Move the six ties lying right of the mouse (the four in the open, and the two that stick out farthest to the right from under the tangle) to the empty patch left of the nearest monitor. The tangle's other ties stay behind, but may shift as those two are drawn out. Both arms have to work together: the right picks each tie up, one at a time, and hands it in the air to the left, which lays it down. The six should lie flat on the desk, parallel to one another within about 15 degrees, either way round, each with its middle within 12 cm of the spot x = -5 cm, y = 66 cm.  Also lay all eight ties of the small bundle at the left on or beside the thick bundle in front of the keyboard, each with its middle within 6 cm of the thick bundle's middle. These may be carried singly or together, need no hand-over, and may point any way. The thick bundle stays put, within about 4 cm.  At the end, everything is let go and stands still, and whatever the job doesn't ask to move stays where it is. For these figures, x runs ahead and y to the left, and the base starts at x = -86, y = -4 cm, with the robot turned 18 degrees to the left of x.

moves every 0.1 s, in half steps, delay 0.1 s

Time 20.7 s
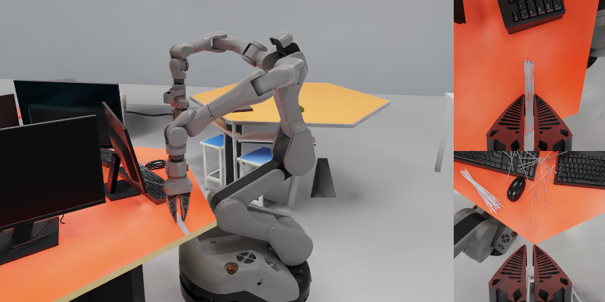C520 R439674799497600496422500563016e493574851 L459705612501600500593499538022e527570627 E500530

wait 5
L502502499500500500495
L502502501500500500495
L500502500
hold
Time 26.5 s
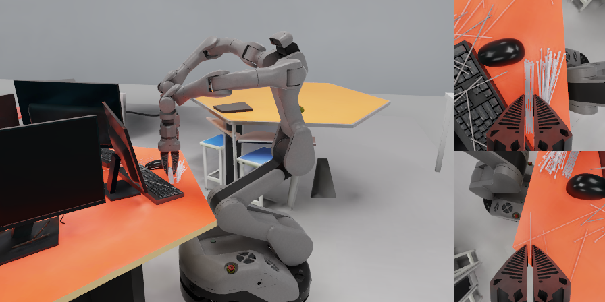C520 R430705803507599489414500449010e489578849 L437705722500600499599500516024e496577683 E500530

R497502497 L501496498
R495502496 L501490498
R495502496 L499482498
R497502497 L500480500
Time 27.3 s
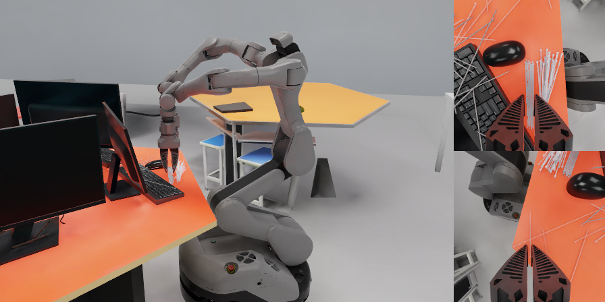C520 R429705803507599489414500449009e489579849 L436701722500600499599500515025e496575683 E500530

hold
hold
hold
hold
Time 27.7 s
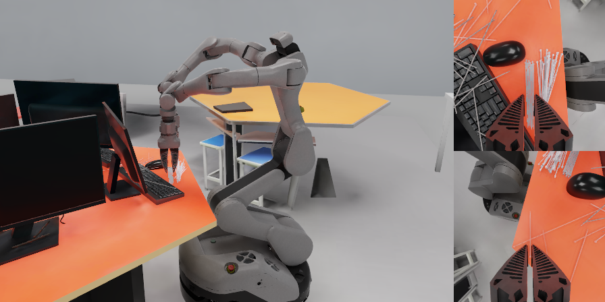C520 R429705803507599489414500449009e489579849 L436701722500600499599501515025e496573682 E500530

L500476500
L500454500
R500502500500500500490 L514428479506498500496
R500502500500500500490 L527410458512496501500
L534412418518492503500
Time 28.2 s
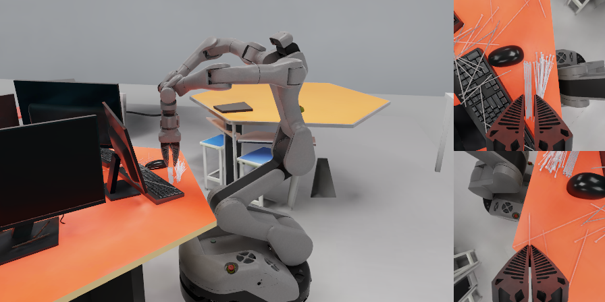C520 R430705803507599489414500449001e489579849 L439689719499600502599500515021e500567671 E500530

L545422401522492504500
R498480499 L550428392524492505500
R498458499 L551426396526492505500
R497418495496500499499 L550426398526490503500
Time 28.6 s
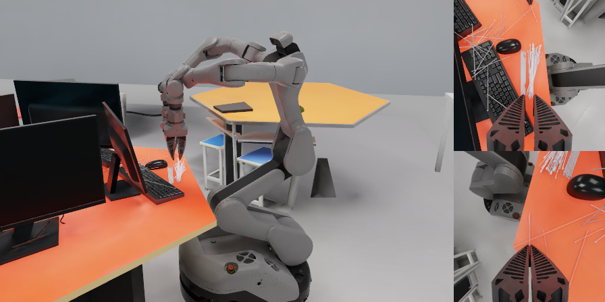C520 R430702803507599489414500449001e491577850 L449675699496598518598501519021e516559641 E500530

R496392493494502498499 L552426398526492503500
R502404449492506498499 L546444411524492505500
R514426406490508497499 L537462421519492506500
R522456386492508498499 L520498460512496503500
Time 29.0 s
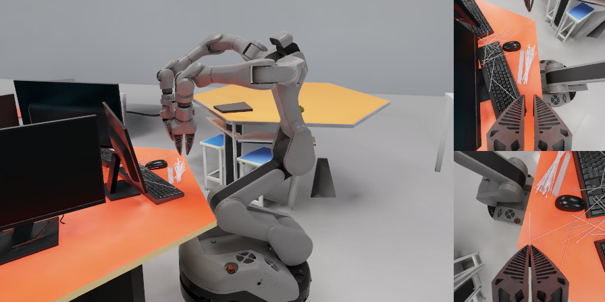C520 R432685794510598484412501452001e492573850 L459663682493594534597499523021e536558624 E500530

R525478378494508498499 L502524494
R528490375494508498499 L500524506
R535496379495508496499 L503510505
R537498379495508496499
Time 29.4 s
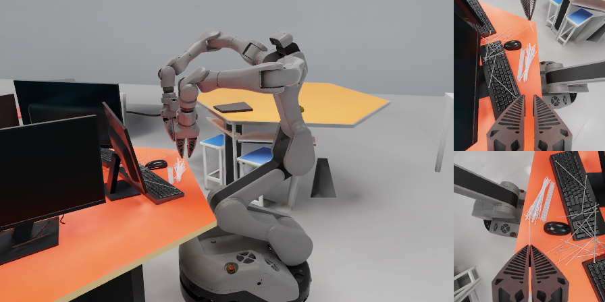C520 R437681768509597478409499458001e486569844 L460666681492593535597500524021e541560621 E500530

R537500379495508496499
R537500379495508496499
R538500382495508494499e456514442
R538502382495508494499e456522437
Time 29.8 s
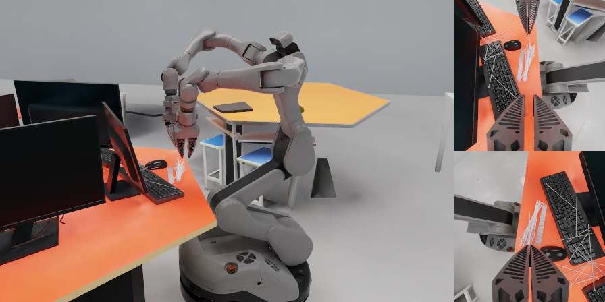C520 R442678742508596472407498464001e477568833 L460666681492593535597500524021e541560621 E500530

R543508386495510494499
R542506383497510495499
R538502382497508495499
R532504395497506497499e472530425
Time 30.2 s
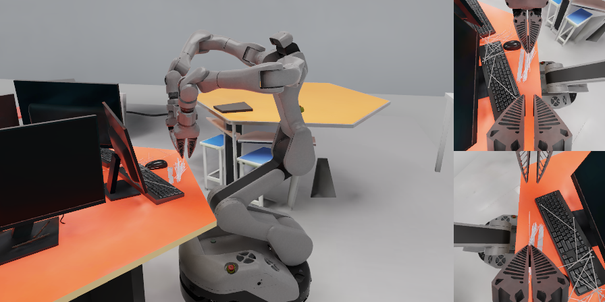C520 R450677717509594467404499472001e470571820 L460666681492593535597499524021e541560621 E500530

R531504407497506497499e479536436
R529508429497506495499
R523506442497504495499 Le496488505
R511504468 Le496488505
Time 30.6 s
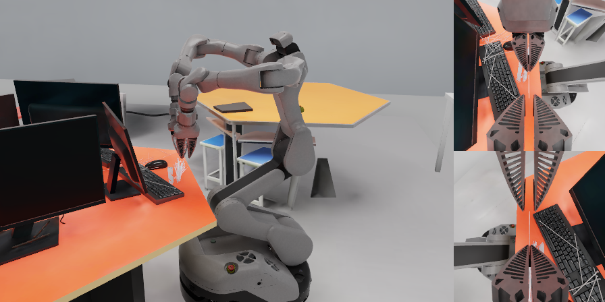C520 R453677702509593465403499475001e466575809 L460667681492593535597499524021e541559621 E500530

R505504489 L496492499
R503502497
R503500497
hold
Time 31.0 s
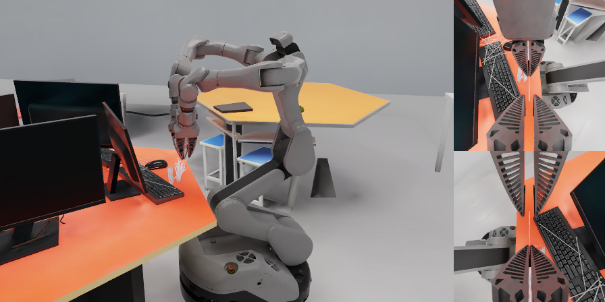C520 R455677700509593464403500475001e466576806 L460666681492593535597500524021e541558621 E500530

hold
hold
hold
hold
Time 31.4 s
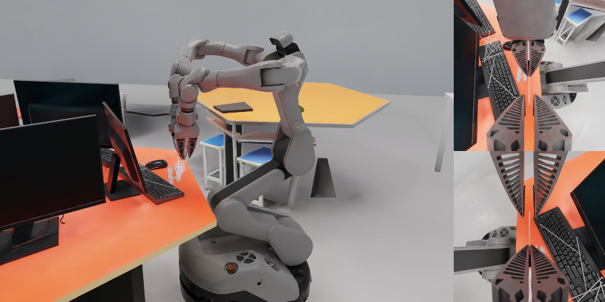C520 R455677700509593464403500475001e466576806 L460666681492593535597500524021e541559621 E500530

L498518508
L496536513
L499544518
L499544518
L503528511501502498479
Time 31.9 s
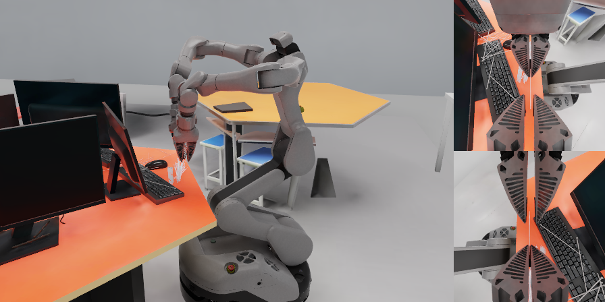C520 R455677700509593464403500475001e466576806 L458673684491593535597500524021e539560622 E500530

L505512506501500498479
L501504502
hold
hold
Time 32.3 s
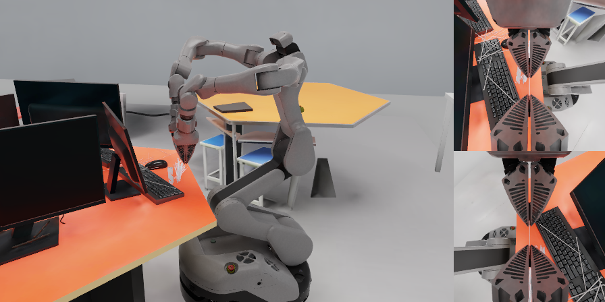C520 R454677700509593464403500476001e466576806 L459674684492593536597500524001e537561622 E500530

hold
R500498500500500500516
R500498500500500500516
R498478508500500500512 L504504478498498499500
R495460517 L509506455498494499500
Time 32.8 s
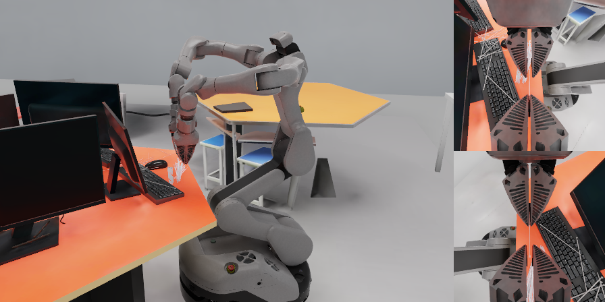C520 R455676700510593464403501475015e466575808 L459675683492593535597499525001e539562621 E500530

R474466555503496503500 L515512413496488499500
R458482590505492506500 L518514387496484499500
R448500610505488506500 L519516370496482499500
R446506614505486506500 L518516364496482499500
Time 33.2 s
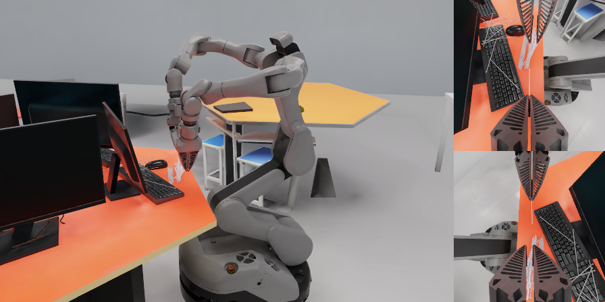C520 R449673716510594468405500469015e469572817 L463678663490594532594498534001e547563618 E500530

R446510614505488506500e527514572 L516516363496478499500
R446510614505488504500e529520567 L516518363496476501500
R451518619506488502500 L506522362498470501500
R449520621507488504500 L498526364501462504500
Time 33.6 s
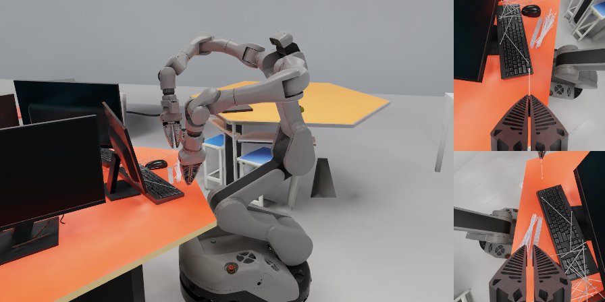C520 R440677740511596474409500459015e474574830 L465682636484595528587500550001e556566615 E500530

R446512616507488506500 L481530386502454507500
R446512616505488504500 L468530408504450507500
R445512617505488504500 L458528428505450510500
R447514620507486504500 L454528443505450510500
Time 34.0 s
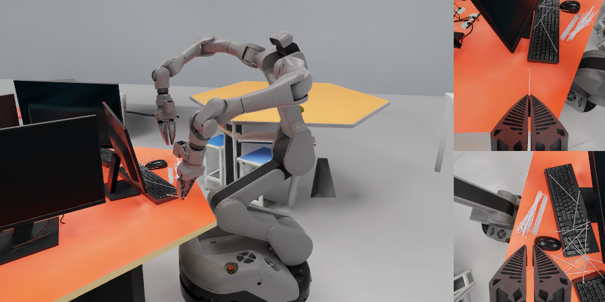C520 R430680763511597479413499451015e479576838 L458687617469592522564503577001e558569614 E500530

R449516620507486504500 L450526456507452510500
R449518620507488504500 L447526466507452510500
R454524622508488502500 L446528470505452510500
R456526623508486502500 L446530472505452510500
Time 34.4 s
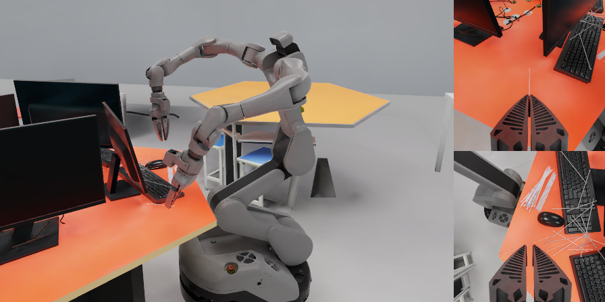C520 R418682786509598485419499442015e482579841 L445691609454588513532503595001e555572615 E500530

R463538614508488502500 L448538472507454510500
R468546605508488502500 L448544472507454510500
R481564567506492502500 L467546484504472507500
R491578533 L488548497501492502500e484534504
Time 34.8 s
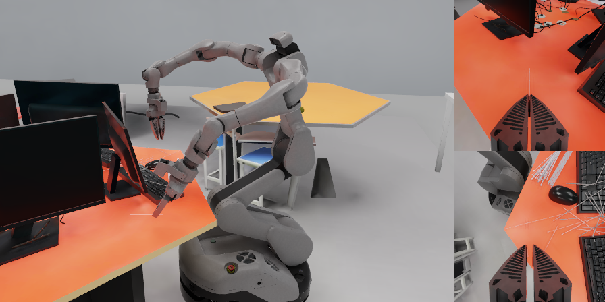C520 R411691806508599489423499436015e481584840 L435699604446584502503499600001e551576615 E500530

R501568513 L496530499
R504552507 L506522500
R501536502 L502504499
R501530504e491506487
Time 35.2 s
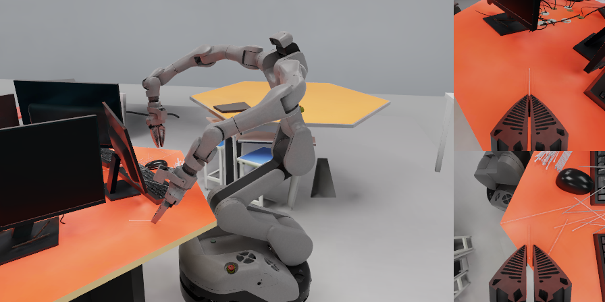C520 R411701807509599490423500436015e480589838 L435703604446584503502498600001e549580616 E500530

R499518502e493500490
hold
R494496498
R496496501
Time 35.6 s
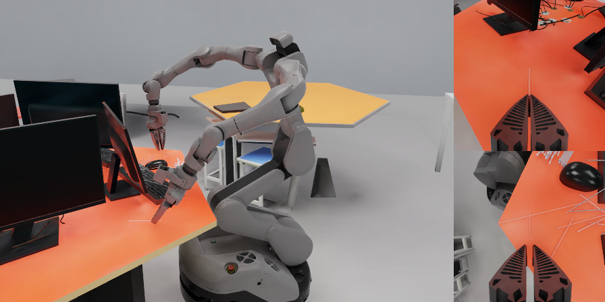C520 R412704807509599490424501435015e479589837 L435703604446584502502499600001e549580616 E500530

R496496501
hold
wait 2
R499504502500500500495 L498506499
R499508502500500500495 L500510500
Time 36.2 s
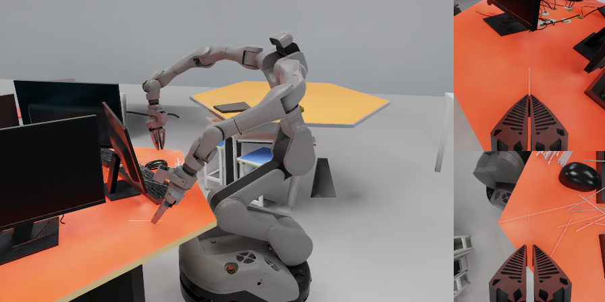C520 R411704807508599490424500435014e479589837 L435702604445584502503499600001e549580616 E500530

R501510502 L502510501500500500514
R506512502 L502508499498500499512
R506510500 L502504499499500498508
R506510500 L502500499
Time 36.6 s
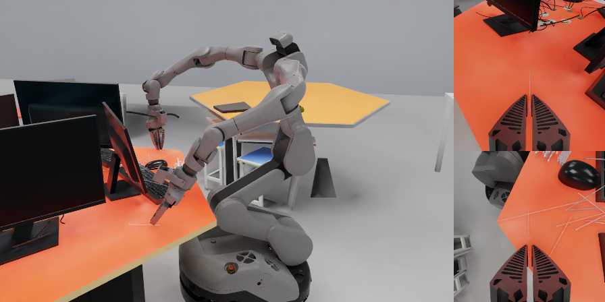C520 R411704807508599490424499436010e479590836 L435703604445584502503499600011e549580616 E500530

R504510501 L502488499
R504508501 L502476499
R504506499 L502482501
R504506499 L502494499
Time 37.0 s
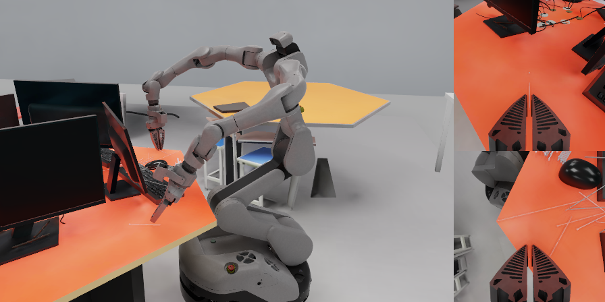C520 R410705808508599490424500436010e479590836 L435700604446584502503499600011e550579616 E500530

R506506500
R504504499e495494494
Re495494494
hold
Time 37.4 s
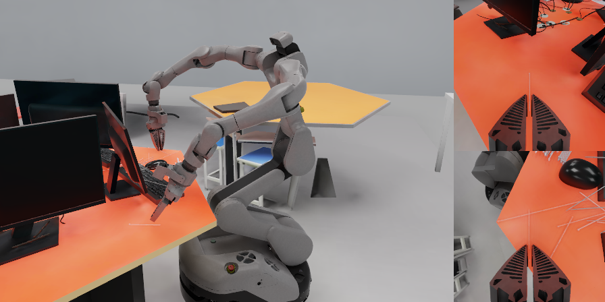C520 R411705807508599490423500436010e479589836 L435699604446584502503500600011e550578615 E500530

hold
hold
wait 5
R500502500501498498489
R500502500501498498489
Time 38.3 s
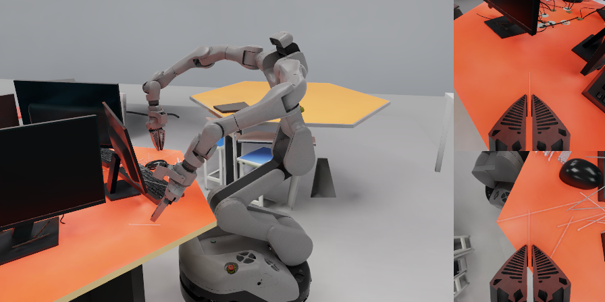C520 R411705807508599490424500436005e478589836 L435700604446584502503500600011e550578615 E500530

R503502503
hold
R498486508 L500482500
R492470514 L500462500
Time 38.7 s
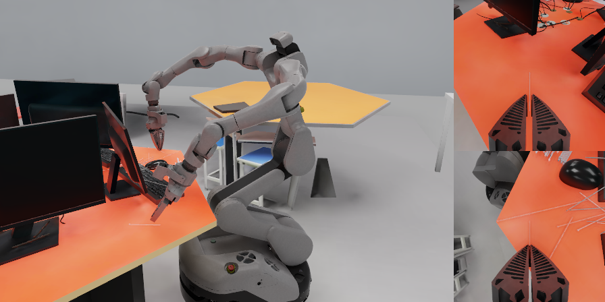C520 R412705808510599490424501435001e478589836 L436699604446584502503499600011e551577615 E500530

R487428509498500499500 L511444512499512498510
R488394499494502498500 L524436524496522493510
R504396457492506500500 L535438531493532488506
R520412424492508500500 L538442536491538487500
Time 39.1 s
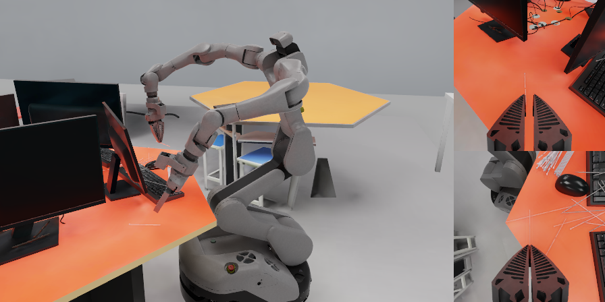C520 R412692808511599489423501436001e479585837 L440689608450587507514500599020e554573615 E500530

R533442399492512498500e512442516 L543448539492538485500
R538470388494514498500e505450506 L547452540492538485500
R535478379494514500500 L543452546494540486500
R539482380494514500500 L540452549494542486500
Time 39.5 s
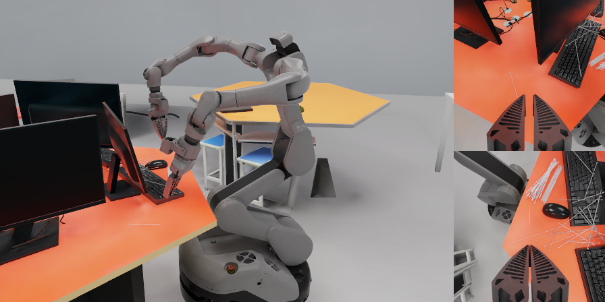C520 R421683784512597481417500444001e481574840 L451679618465593515545502590020e556567615 E500530

R543486386496514499500 L535454558493542488500
R544486382496514499500 L531454567495542490500
R541486379494512498500 L527458579496542493500
R543488381494512498500 L521460587497544495500
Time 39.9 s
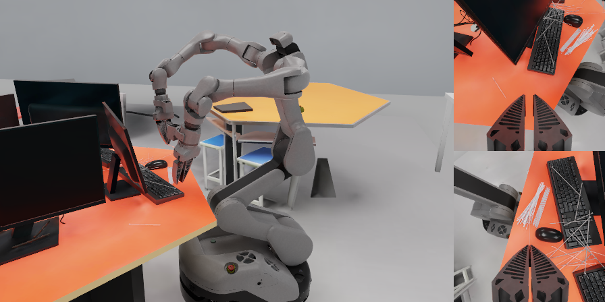C520 R431681759512596476412499453000e478571836 L459670632479595521569499573020e556562616 E500530

R544492384494514498500 L514464598499544498500
R550496385497514497500e473510457 L508468604502544501500
R552498386497512497500e469516449 L504476609503540503500
R557506389495512494500 L500480610503538503500
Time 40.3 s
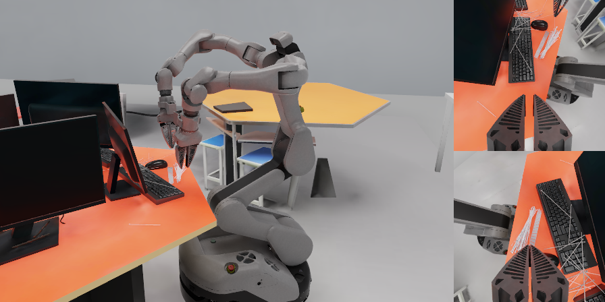C520 R440678734510595471407498462000e473570827 L461664653486595527587498550020e552559617 E500530

R553502388495512494500 L497482613505536504500
R551500388497514497500 L495486613507534504500
R547502401499512498500 L495502596505528504500
R543504415499508498500e480530438 L496518580504522501500
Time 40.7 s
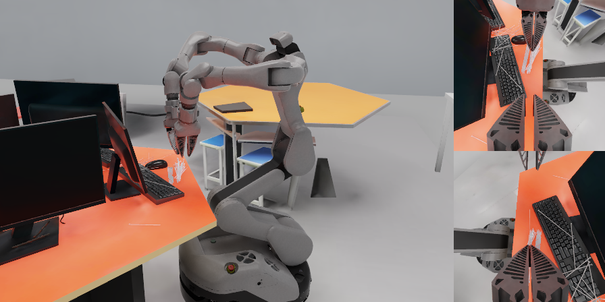C520 R450677712509594466404499472000e468572815 L460661674490594533596500529020e546558619 E500530

R531502428497508497500e485534450 L498528551502512501500
R529508444499508496500 L499534527
R513506468 L501522513
R503504488 L504510507
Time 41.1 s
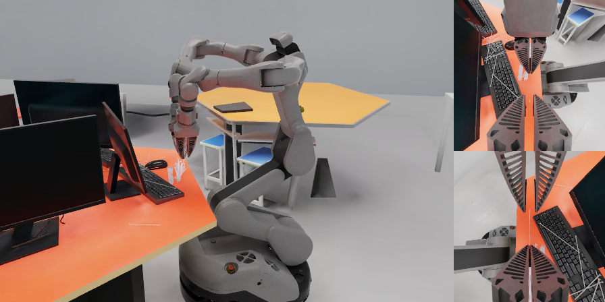C520 R455677701509593465403500476000e466576807 L459666680491593535597500525020e542559621 E500530

L503504503
L501502502
L501502502
L501504502
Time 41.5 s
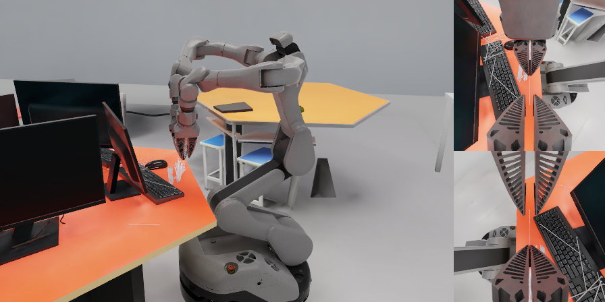C520 R455677700509593465403500476000e465576806 L460666681491593535597500524020e541559621 E500530

hold
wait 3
L498518506
L497534512
L496540515
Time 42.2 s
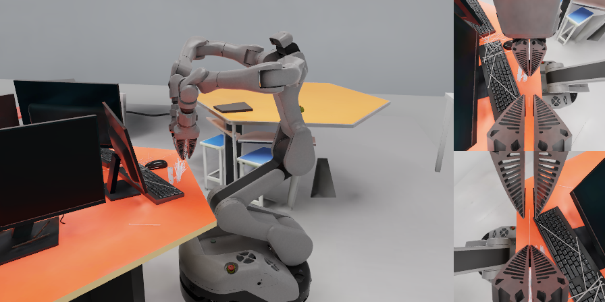C520 R455677700509593465403500476000e465576806 L459670682491593535597500524020e540560621 E500530

L496540515
L499524510501500498480
L501510504501500498480
hold
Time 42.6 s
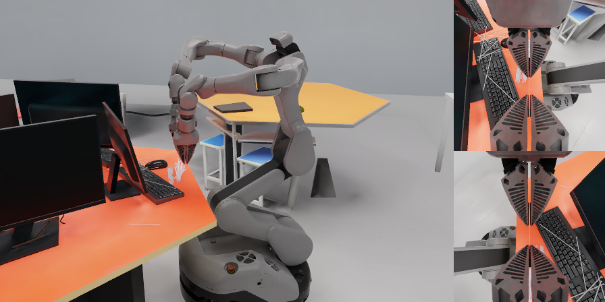C520 R455677700509593465403500476000e465576806 L459675684492593535597499524001e537562622 E500530

hold
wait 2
R500498500498500499516
R500498500498500499517
R497478510500500500512 L505502476500498500500
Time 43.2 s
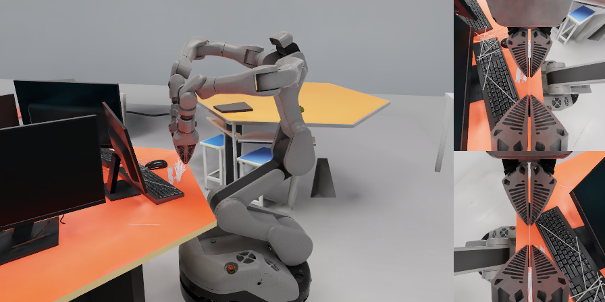C520 R454677700509593464403500476014e466576807 L459675684492593535597499524001e538562621 E500530

R497460518 L508506452500494500500
R470466554502500501500 L512510408496488501500
R448482587506502502500 L514510379494484500500
R434500606507504504500 L516512365496480501500
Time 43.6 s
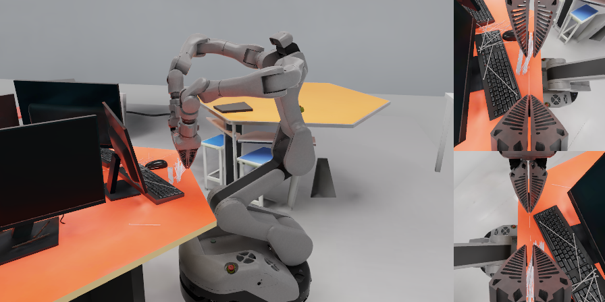C520 R450673710509594467403501476015e467573813 L462677669491594533595498531001e545564619 E500530

R432506607505502504500e522508569 L517512361496480501500
R431510611506502502500e525516565 L518514359496478499500
R434518614506504500500 L516514359496478501500
R436520615506504500500 L505520358497470503500
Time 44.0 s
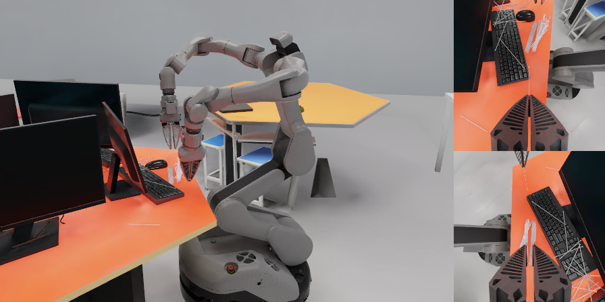C520 R437676732508595471403501477015e472574825 L466680642487595529590499544001e555566615 E500530

R431514611507504504500 L496524362499462504500
R429512611507504504500 L481528378500456506500
R431512611506502502500 L467528397504450507500
R430512613506502502500e518522530 L457528419505448510500
